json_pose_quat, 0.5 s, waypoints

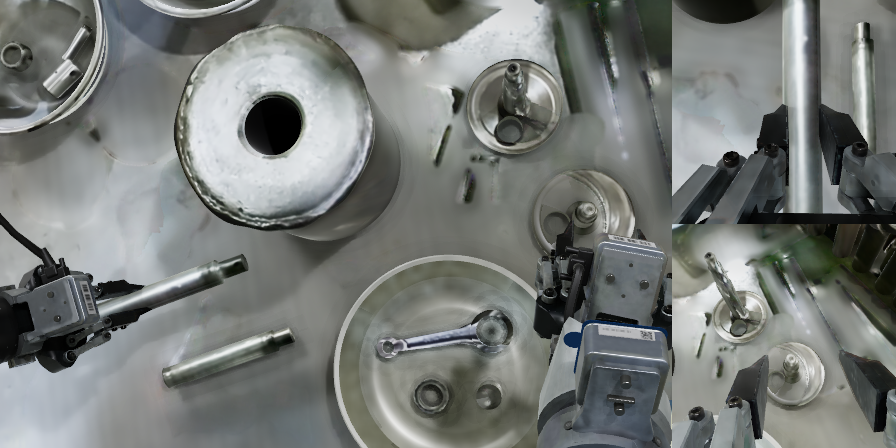R 355 -261 190, 64 -8 -77, -13 -99 0, 49. L 299 158 108, 18 -47 -86, -94 -34 -1, 18. Camera 300 -194 880, 9 21 -97, 2 -98 -21
{"right": {"position": [0.355, -0.261, 0.190], "rotation": [0.022, 0.938, -0.062, 0.341], "gripper": 0.049}, "left": {"position": [0.299, 0.158, 0.108], "rotation": [0.145, 0.791, -0.554, 0.216], "gripper": 0.018}}

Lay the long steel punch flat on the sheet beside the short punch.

{"right": {"rotation": [0.021, 0.938, -0.065, 0.339], "gripper": 0.050}, "left": {"position": [0.294, 0.161, 0.050], "rotation": [0.146, 0.788, -0.561, 0.208], "gripper": 0.000}}
